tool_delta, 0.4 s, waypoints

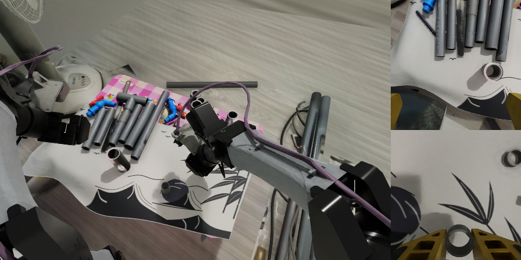R 7 627 317, -27 92 28, 64 -4 76, 21. L -309 477 326, 5 89 46, 99 1 -14, 94. Camera 701, 0 83 56, 100 0 0

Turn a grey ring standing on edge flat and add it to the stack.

R533432468513499463489 L500500500
